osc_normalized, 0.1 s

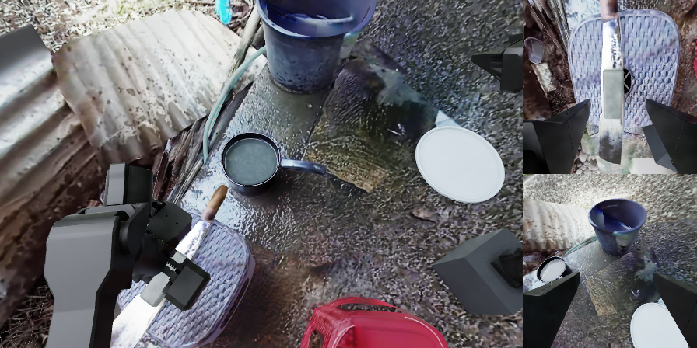R 351 -400 294, 79 2 -62, 1 -100 -2, 86. L 363 241 108, 6 1 -100, -89 -45 -5, 66. Camera 214 128 646, 36 -21 -91, -50 -86 0

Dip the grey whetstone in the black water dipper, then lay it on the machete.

[0.000, 0.000, 0.000, 0.000, 0.000, 0.000, -1.00, -0.025, 0.012, 0.045, -0.003, -0.011, -0.001, -0.52]
